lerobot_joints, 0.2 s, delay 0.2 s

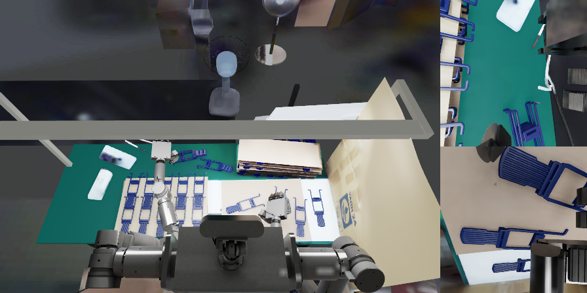R joints -135 106 -149 122 73 52 28, 307 -269 59, -10 -35 -93, -82 55 -12, 104, tips -59 -37 150, -93 -155 147, -68 -175 144, -6 -90 64. L joints -95 -115 -114 90 -72 -17 -66, 607 342 161, 5 1 -100, 86 50 5, 82, tips -58 68 139, -75 157 130, -55 187 130, -11 105 33. Camera -133 18 1370, 55 2 -84, 1 -100 -1
{"right_j1.pos": -134.7, "right_j2.pos": 105.6, "right_j3.pos": -148.9, "right_j4.pos": 122.0, "right_j5.pos": 72.7, "right_j6.pos": 52.3, "right_j7.pos": 27.6, "right_grip.pos": 84, "right_thumb_x.pos": -59.3, "right_thumb_y.pos": -37.2, "right_thumb_z.pos": 150.0, "right_index_x.pos": -93.0, "right_index_y.pos": -155.4, "right_index_z.pos": 147.3, "right_middle_x.pos": -68.3, "right_middle_y.pos": -174.6, "right_middle_z.pos": 144.3, "right_ring_x.pos": -5.7, "right_ring_y.pos": -90.0, "right_ring_z.pos": 63.7, "left_j1.pos": -94.9, "left_j2.pos": -115.3, "left_j3.pos": -114.4, "left_j4.pos": 90.0, "left_j5.pos": -72.1, "left_j6.pos": -17.0, "left_j7.pos": -66.1, "left_grip.pos": 63, "left_thumb_x.pos": -58.2, "left_thumb_y.pos": 67.8, "left_thumb_z.pos": 138.6, "left_index_x.pos": -74.7, "left_index_y.pos": 157.1, "left_index_z.pos": 129.8, "left_middle_x.pos": -54.8, "left_middle_y.pos": 186.9, "left_middle_z.pos": 129.5, "left_ring_x.pos": -10.8, "left_ring_y.pos": 105.0, "left_ring_z.pos": 33.2}

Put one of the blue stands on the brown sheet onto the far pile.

{"right_j1.pos": -135.4, "right_j2.pos": 106.9, "right_j3.pos": -148.0, "right_j4.pos": 122.5, "right_j5.pos": 73.0, "right_j6.pos": 50.4, "right_j7.pos": 26.3, "right_grip.pos": 85, "right_thumb_x.pos": -59.0, "right_thumb_y.pos": -37.4, "right_thumb_z.pos": 149.9, "right_index_x.pos": -92.9, "right_index_y.pos": -155.3, "right_index_z.pos": 147.3, "right_middle_x.pos": -68.2, "right_middle_y.pos": -174.5, "right_middle_z.pos": 144.3, "right_ring_x.pos": -5.7, "right_ring_y.pos": -90.0, "right_ring_z.pos": 63.9, "left_j1.pos": -90.2, "left_j2.pos": -120.4, "left_j3.pos": -119.7, "left_j4.pos": 101.9, "left_j5.pos": -65.5, "left_j6.pos": -26.2, "left_j7.pos": -71.6, "left_grip.pos": 67, "left_thumb_x.pos": -58.3, "left_thumb_y.pos": 67.3, "left_thumb_z.pos": 138.9, "left_index_x.pos": -75.2, "left_index_y.pos": 158.0, "left_index_z.pos": 129.9, "left_middle_x.pos": -55.3, "left_middle_y.pos": 187.9, "left_middle_z.pos": 129.4, "left_ring_x.pos": -10.8, "left_ring_y.pos": 105.0, "left_ring_z.pos": 33.2}
